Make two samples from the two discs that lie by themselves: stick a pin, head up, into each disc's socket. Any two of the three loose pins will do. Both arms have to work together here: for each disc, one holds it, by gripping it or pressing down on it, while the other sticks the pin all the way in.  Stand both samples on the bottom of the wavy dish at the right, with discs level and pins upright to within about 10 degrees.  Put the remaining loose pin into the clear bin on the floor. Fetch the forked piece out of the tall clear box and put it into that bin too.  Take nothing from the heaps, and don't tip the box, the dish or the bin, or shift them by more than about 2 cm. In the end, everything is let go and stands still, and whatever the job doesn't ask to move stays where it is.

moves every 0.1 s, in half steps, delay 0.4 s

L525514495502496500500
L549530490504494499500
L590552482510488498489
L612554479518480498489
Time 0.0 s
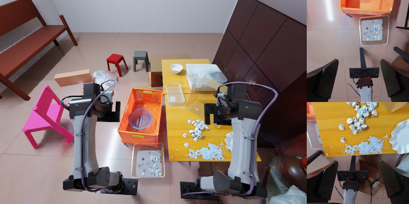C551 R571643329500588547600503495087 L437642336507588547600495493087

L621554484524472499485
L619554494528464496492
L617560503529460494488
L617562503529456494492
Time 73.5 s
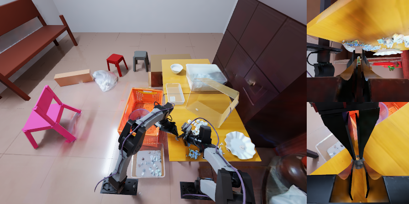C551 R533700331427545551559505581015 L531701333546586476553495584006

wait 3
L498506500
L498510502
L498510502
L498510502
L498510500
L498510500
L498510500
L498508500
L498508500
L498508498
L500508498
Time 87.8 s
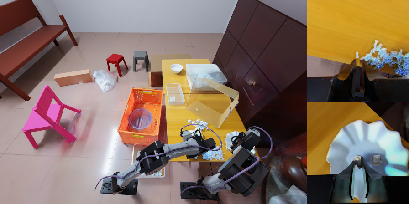C551 R637705328555558560572503431015 L548711310494594534595495530012

hold
R498512502 L498508502496500503500
R496522503 L497512505497500505500
R496528501 L495516505495500507500
R494530499 L493526504496500509500
R496522501 L490536502496500509500
R498516502 L487542498494502509500
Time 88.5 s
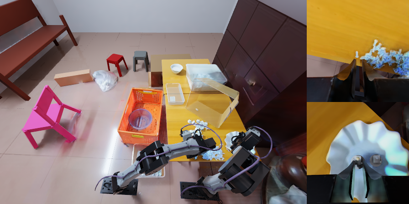C551 R637706329555557560572503431015 L548711310494594534595495530012

R498508502 L487548498494502509500
R498504502 L487554498494502509500
R496502501 L487558498496502509500
R496504499 L489562496496502509500
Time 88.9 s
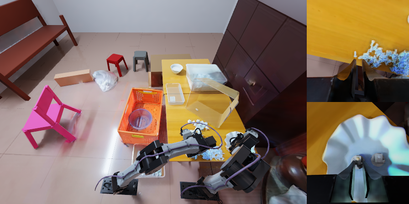C551 R637710328555558560572503431015 L548709311495594534595494531012

R494506499 L493556497495502507500
R494506499 L498550498495502505500
R496504499 L498548498495502507500
L495548497495502507500
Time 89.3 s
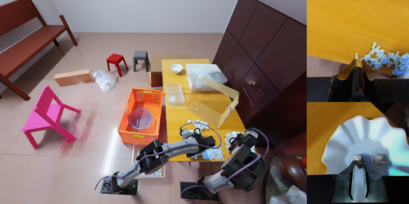C551 R637710329555557560572503431015 L547710311494594534595495531012

L495548497495502507500
L495548497495504507500
L495546497495504507500
L495538495495502507500
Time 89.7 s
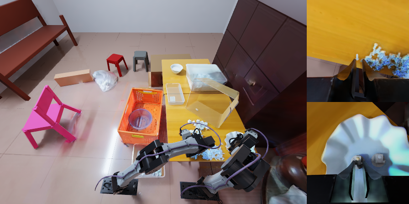C551 R637711328555557560572503431015 L547711311494594534595495532012

L497520496
L502506498
L502506498
L501506496
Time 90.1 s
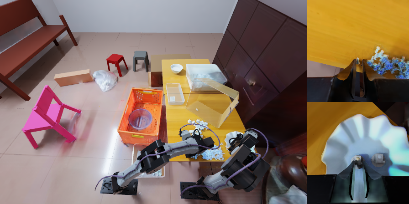C551 R637711328555558560572503431015 L546715311492594533595497531012

L502506498
L502506498
L501506496
L502506498
L502506498
L502504498
L500504498
L499504496
L500504498
R498502500500500500516 L500504498500500500488
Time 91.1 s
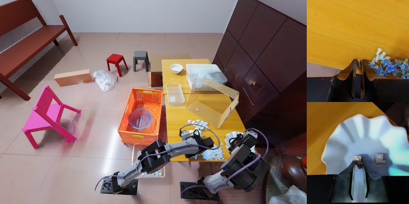C551 R637711328555558560572503431015 L546716311491594532595498531012

R498502500500500500516 L500504498500500500488
R500502500500500500514 L493504495498500502495
L493504495
L493504495
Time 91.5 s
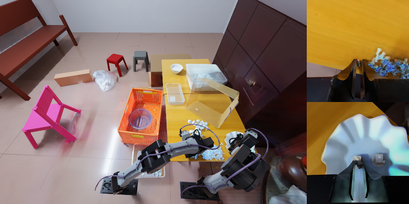C551 R637711328555558560572503431015 L547716311492594532595498530008

L493504495
L493504495
L493504495
L493504495
R502496502 L493504495
R502496502 L493504495
L493504495
L493504495
L493504495
L493504495
L493504495
L493504495
L493504495
L493504495
R498492498 L493490495
R495486495 L493474495
R490472490 L491448496
R485458487 L489422496
R480440484 L469400500
R480434482 L450386504
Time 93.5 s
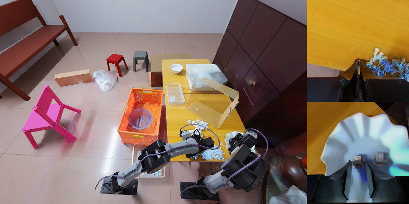C551 R636711328555558560572503431030 L547716312493594533595497530003

R469440480 L408390509
R463444481497500505500 L378382515505504495497
R440438488495500505500 L355400521502524491497
R419430492495500505500 L353426532501546485497
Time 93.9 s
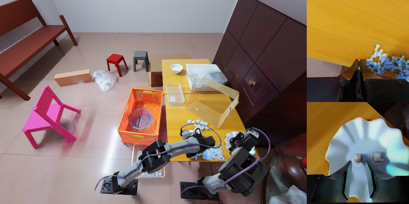C551 R636706327556556561572503431030 L546713311490595530595501531003

R380440512491502508500 L354462534497564484497
R355456521488508511500 L363482538496576482497
R349478531484514513500 L385506538498582480497
R359486531482520514500 L402524538500584478497
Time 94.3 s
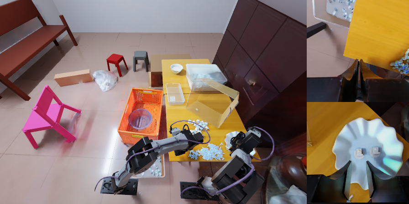C551 R630697325555556561573503431030 L524706311484596525596508528003

R384484542484526509500 L430552535504574479497
R401482557485530507500 L448570537508562480497
R417494576483530506505 L473594538514550479497
R428500586483530506505 L488614543516542478497
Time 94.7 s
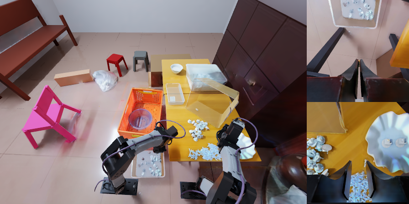C551 R605690334549560563577503437030 L496711313490598516600510499003

R434500595482528504506 L497636546516538480497
R432496599484524503500 L504646550516536480497
R432496599484522503500 L512646559520534480497
R432500596482520502500 L516646566524532477497
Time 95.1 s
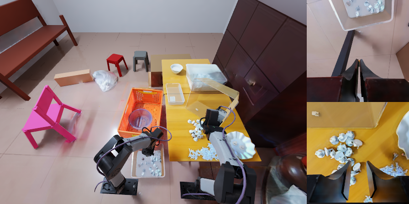C551 R586688351548566558575503434032 L481728312496600509596506474003

R459516578480518500500 L516646570526532476497
R483530558479514498500 L516644570526532478497
R519546533479512496500 L521642575526530478497
R540552525480510494500 L532640585526530478497
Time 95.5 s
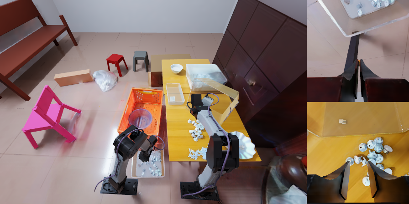C551 R573687374548570553571505429036 L474756309497600502592503460003

R554556526484508493500 L536640587529522480497
R570556531487506495500 L532640579525514483497
R573558536489504494500 L532638569523510485497
R567556548493500495500 L531634563520506488497
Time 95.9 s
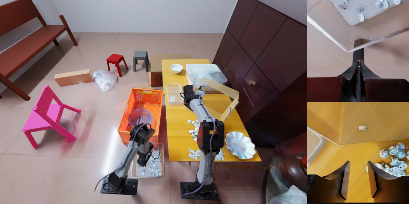C551 R568690389548572550568505427036 L469781306499600499587500450003

R548544543493498497500 L531620561518504490497
R533536534494496499500 L530610559517502492497
R518518517494496499500 L529586553515502493497
R509510502494496499500 L526570550513502493497
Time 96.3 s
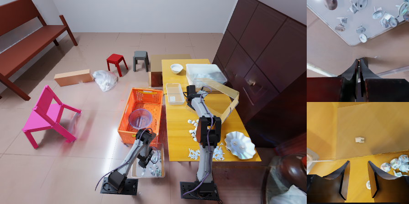C551 R576699396551574544565501424036 L470808310504600502583498444003

R505506495494498499500 L523544544511502496497
R505506495 L521528543509502496497
R503506495 L518514527
R505506495 L515498523
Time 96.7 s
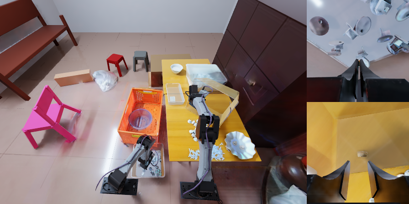C551 R583706403552573544565500424036 L471831312506600506582498443003

R505508493494500499500 L519486533
R504510489492500500500 L522484540505500497497
R503512487492500500500 L522484540505500497497
R502508489 L523484542505500497497
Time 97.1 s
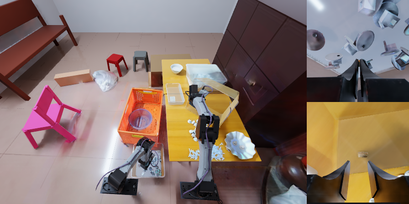C551 R583705403552573545566500425036 L471839313508599508582499442003

R500504492 L522484538506500499497
R499500496 L522484540507500496497
L522484538507500496497
L517488533507500496497
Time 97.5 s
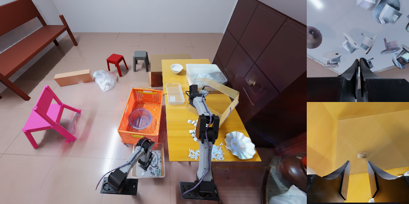C551 R583706403552574544566499425036 L471840312507599507582498442003

L510494518
hold
L495502497
L495502495
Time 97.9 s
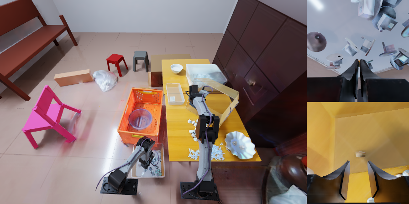C551 R583706402552574543566497425036 L473838315508599509582498442003

L495502497
L497502496
L498502498
L498502498
hold
L498502498
L497502496
R507512503 L497502496498500502519
R513520503 L497502496498500502519
R515524505 L497502495498500500515
R517532505 L497502496
R515540503 L497502496
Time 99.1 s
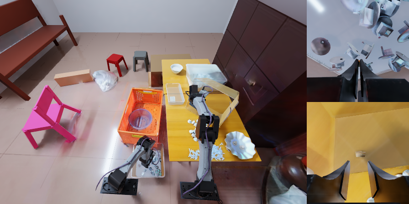C551 R583706402552574542566497425036 L474837317509599510582499442005

R511542502 L497502496
R506540499 L497502496
R504542497 L497502496
R503544495 L497502496
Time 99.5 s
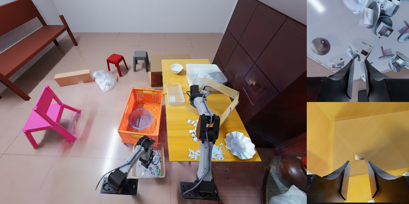C551 R585707403552574543565498424036 L474837317509599510582499442021

R503542495 L499502496
R503542495 L499502496
R503540495 L499502496
R501536496 L499502496
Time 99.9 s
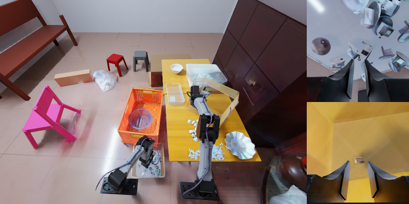C551 R586709403552573543565498424036 L474837317509599510582499442021

R501532494 L497502495
R501530494 L497502495
R501528494 L497500495
R501528494 L497502495
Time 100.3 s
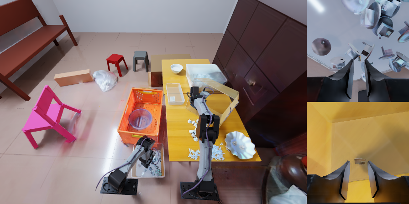C551 R587711404552573543565498424036 L474837317509599510582499442021

R501522496 L497500495
R502514498 L497500496
R500506500
R500504498
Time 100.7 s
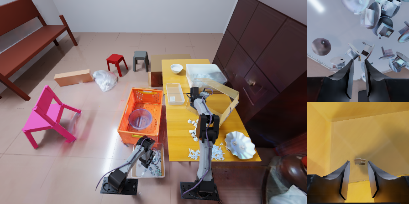C551 R586712403552574543566498424036 L474837317509599510582499442021

R499506496
R499506494
R499504496
R499504494
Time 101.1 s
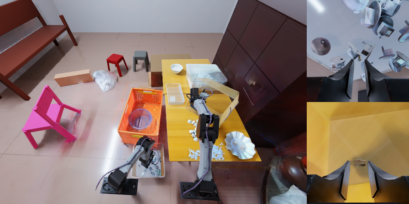C551 R587714403552574544566498425036 L473838317509599510582499442021

R499504494
R499506494
R499504494
R499504494
R499504494498500500494
R499504494498500500494
R501504494498500500488
R500504492496502501488
R502504489496502499488
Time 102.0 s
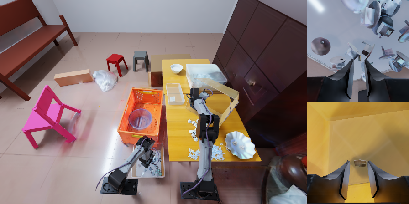C551 R587714404552573544566498425036 L473838317509599510582499442021

R502502489496502499488
R502502489496502499494
R502502489496502499494
R502502489496502499494
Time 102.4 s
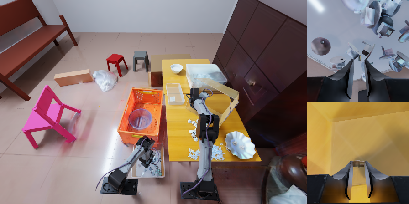C551 R586714405551573545566500425023 L473838317509599510582499442021

R502502491496502499504
R502502491
R502502491
R502502491
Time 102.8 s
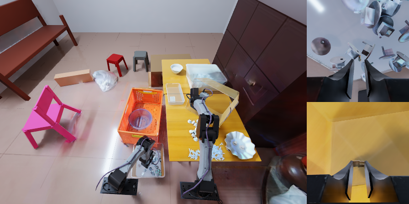C551 R586714405551573545566500425023 L473838317509599510582499442021

R502502491
R502502491
R502502491
R502502491
R502502491
R500502492
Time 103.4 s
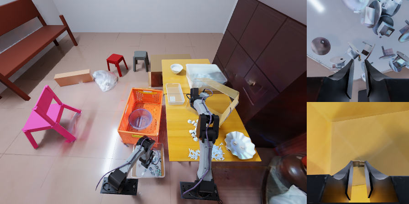C551 R586714404551573545566500425023 L473838317509599510582499442021

R502502491
R502502491
R500492492 L503492504
R500480492 L505484505
R500462490 L509468513
R498442492 L512454520
R493426497 L524434538
R489412504508496500500 L533422552507500496500
R479402506516496499500 L531408551507500496500
R469394506522496500500 L527400541507500496500
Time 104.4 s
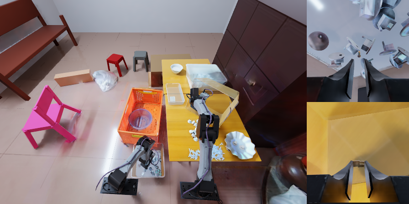C551 R587714403552574543565498424023 L472837315508599508582498442021

R460388504528498498500 L518390527
R449382512535498499500 L514384520
R437372513538498498500 L511378516
R433368510538498498500 L511374514
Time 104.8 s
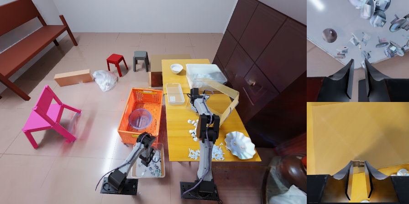C551 R586714394552579532564488424023 L474825319508599508582498442021

R433362503538500498500 L508384511
R434360499538502498500 L507396507
R427370492539500500500 L483394506502496500500
R421382483537500501500 L458384506502492500500
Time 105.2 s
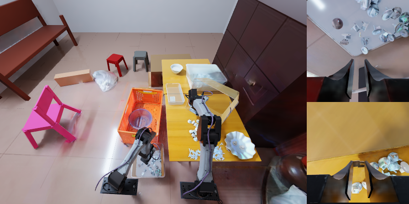C551 R580709386551581530566486426023 L475807319508599508582498442021

R385410464532490506500 L426390517502482500500
R352432453529480510500 L406406529504474499500
R324454440526472515500 L388420533502470500500
R311464443526470519500 L379426529500470500500
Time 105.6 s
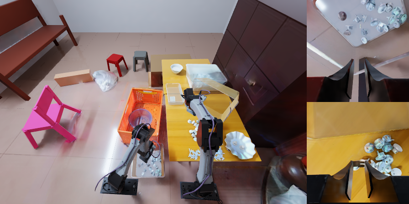C551 R571698378552579532566487426023 L473789319508599509582499443021

R309470443527472523500 L379424529500472498500
R307476443526472527500 L381424526500474498500
R304480438522472530500 L381424526499474496500
R299482435519474533500 L381422526499476496500
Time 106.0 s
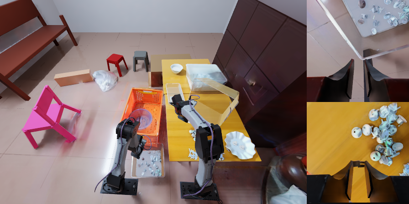C551 R553697365548581534574484434023 L458776322506599512590500457021

R298488431518474537500 L380422533499474496500
R298498429514474538500 L382420534499474496500
R313524432508474537500 L408432527499480496500
R320550437503474536500 L432444518499486494500
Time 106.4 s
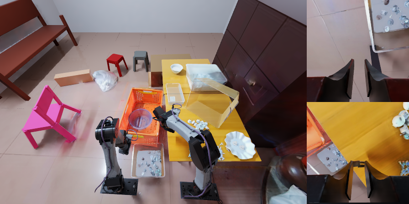C551 R523701346538583542586485452023 L432764327502599513598501481021

R339592453501476535500 L473464508497496495500
R350620465501478536500 L497476505
R365646480502478540500 L506480511501504496500
R369662496503476544500 L503482516505504497500
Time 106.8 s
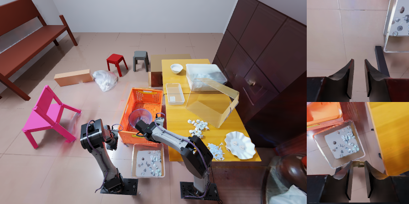C551 R498704331525585547594490469023 L411754332499599514600501499021

R368672504506472548500 L502482522508504498500
R363676509506470550500 L501482524508502500500
R359674510506466552500 L499482525508502500500
R353672511506464552500 L498486519506500501500
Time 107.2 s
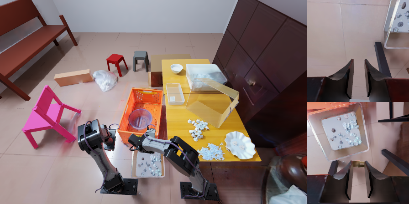C551 R488727320520588543597488480023 L409752330501600509600499501021

R356666513506464552500 L500494512
R352662516506466552500
R346654527511472553500
R349650531513476553500
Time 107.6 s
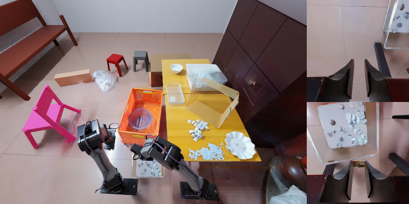C551 R484761316512591538599490491023 L408750332501599511600499500021

R361648530513482546500
R377648527513486542500
R387630527512490538500
R395610525511490536500
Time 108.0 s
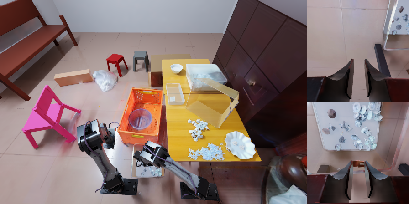C551 R480794312504594535600495503023 L408750333501599513600499500021

R399580525509492535500
R401562524509492533500
R406536521508492529500
R416522517508492527500
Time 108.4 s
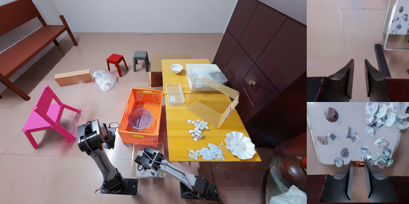C551 R477822313499593536600499505023 L409750333501599513600499500021

R425502511505492524500
R425492511505492524500
R423484514505492524500
R417482515507492525500
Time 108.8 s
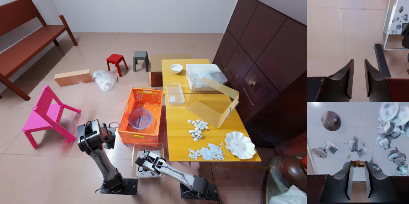C551 R474835314494592538600504506023 L409750333501599513600499500021

R419482514507492525500
R421484514505492525500
R427484513505492524500
R447488513506494519500
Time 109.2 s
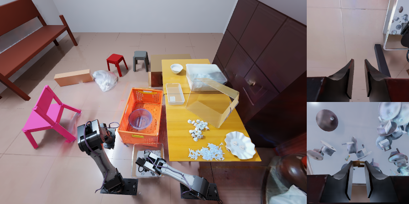C551 R475837314495593537600503506023 L409750333501599513600499500021

R466492511505496513500
R479496508504498509500
R489498506503500505500
R493498506
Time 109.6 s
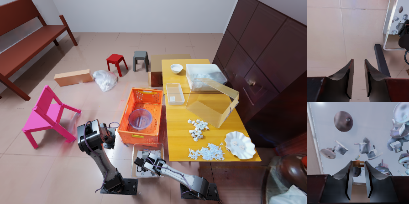C551 R469836314490592537599507508023 L409750333501599513600499500021

hold
hold
hold
hold
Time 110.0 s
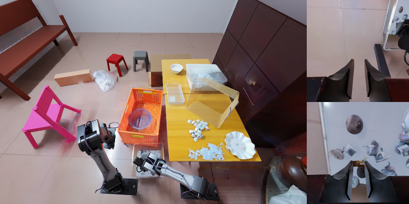C551 R465835315485591539599513510023 L409750333501599513600499500021

R502500500500500500516
R502498500500500500516
R502496500500500500512
R504496499
